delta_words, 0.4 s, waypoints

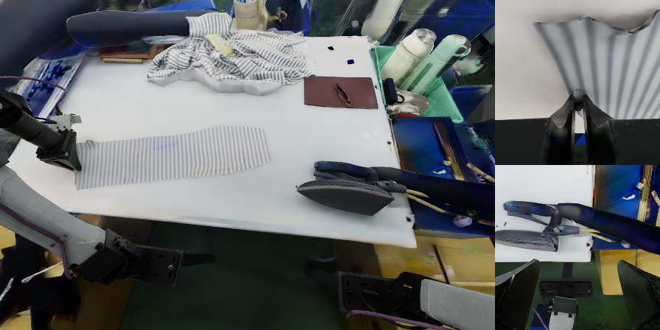R 370 249 182, 5 89 45, 99 0 -12, 87. L -569 535 255, 2 100 -1, 100 -2 9, 9. Camera 548, -5 91 42, 100 5 0

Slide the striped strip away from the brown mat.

R right 0 L left 1 up 1 away 1 tipaway 0 open 19
